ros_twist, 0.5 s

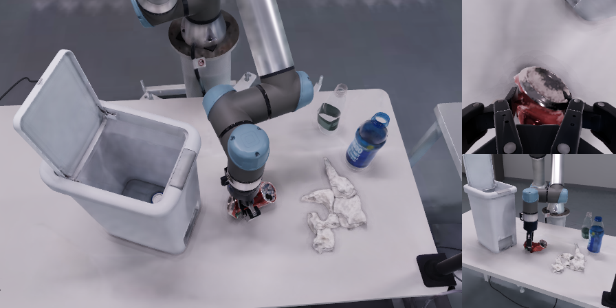R 519 361 23, 3 -3 -100, -65 -76 0, 53. Camera 858 488 953, -44 -20 -88, -42 91 0

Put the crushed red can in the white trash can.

twist: {linear: {x: 0.047, y: 0.021, z: 0.169}, angular: {x: 0.07, y: -0.16, z: 0.05}}
gripper: {position: 0.014}
